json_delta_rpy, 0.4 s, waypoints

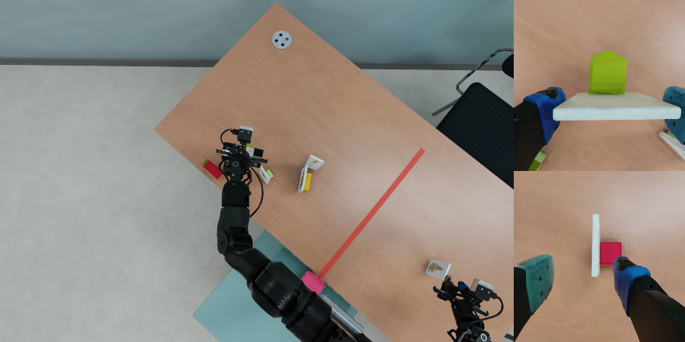R 339 -288 173, 62 22 -76, 26 -96 -6, 36. L 249 477 116, 45 24 -86, 47 -88 0, 60. Camera 66 272 1277, 13 11 -99, 65 -76 0

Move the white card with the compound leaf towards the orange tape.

{"right": {"position": {"x": 0.1, "y": 0.1, "z": 0.0}, "grip": 0.38}, "left": {"position": {"x": 39.6, "y": -134.9, "z": 76.2}, "rotation": {"roll": -0.3, "pitch": -0.3, "yaw": -11.3}, "grip": 0.20}}
